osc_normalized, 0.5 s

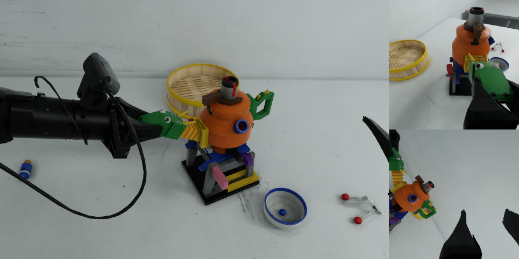R 251 -201 338, 89 44 11, 15 -51 85, 56. L 366 88 205, 39 -81 -43, -90 -44 0, 30. Camera 14 19 515, 74 -1 -67, 0 -100 1

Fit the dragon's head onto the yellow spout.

[0.159, -0.066, -0.144, 0.109, 0.296, -0.105, -0.15, -0.002, -0.002, -0.003, -0.002, 0.005, 0.003, -0.01]
